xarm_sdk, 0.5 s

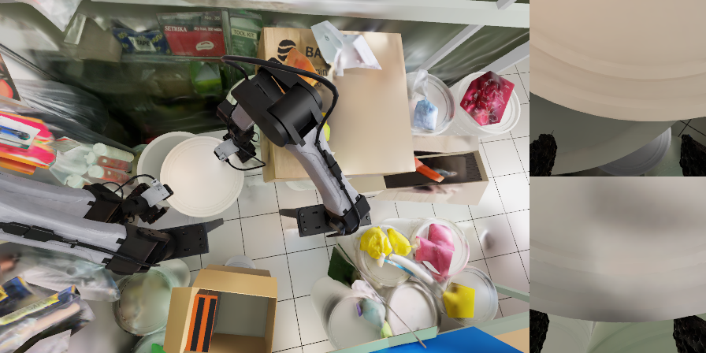R 285 17 -199, -12 18 -98, 87 48 -1, 79. L 138 322 -183, 17 -21 -96, -86 -50 -4, 79. Camera 57 1 564, 15 -10 -98, -15 -99 7
right.set_servo_cartesian([284.8, 16.7, -198.7, -179.3, -12.5, 118.8])
right.set_gripper_position(715)
left.set_servo_cartesian([137.9, 321.8, -182.9, -177.5, -15.5, -60.4])
left.set_gripper_position(716)

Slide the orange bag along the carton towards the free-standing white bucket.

right.set_servo_cartesian([287.1, 20.2, -190.5, -179.4, -13.3, 119.8])
right.set_gripper_position(719)
left.set_servo_cartesian([128.4, 315.6, -184.3, -179.8, -16.0, -60.2])
left.set_gripper_position(726)
